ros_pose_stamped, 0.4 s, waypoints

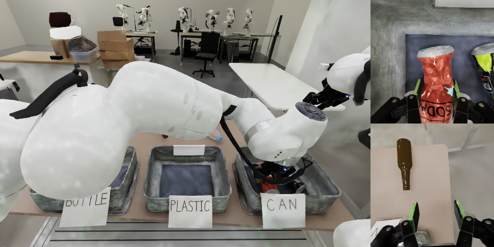R 503 -534 230, 50 -1 -87, -1 -100 0, 61. L 287 -308 41, 19 -8 -98, -2 -100 8, 48. Camera -101 14 560, 82 -3 -57, -1 -100 3
right_pose: {position: {x: 0.5030, y: -0.5338, z: 0.2300}, orientation: {x: 0.966, y: -0.005, z: 0.258, w: 0.002}}
right_gripper: {position: 0.0608}
left_pose: {position: {x: 0.2871, y: -0.3080, z: 0.0409}, orientation: {x: 0.995, y: -0.007, z: 0.096, w: 0.039}}
left_gripper: {position: 0.0478}

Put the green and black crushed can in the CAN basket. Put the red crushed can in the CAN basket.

right_pose: {position: {x: 0.5030, y: -0.5337, z: 0.2301}, orientation: {x: 0.966, y: -0.006, z: 0.259, w: 0.002}}
right_gripper: {position: 0.0607}
left_pose: {position: {x: 0.2870, y: -0.3082, z: 0.0440}, orientation: {x: 0.994, y: -0.007, z: 0.100, w: 0.039}}
left_gripper: {position: 0.0087}
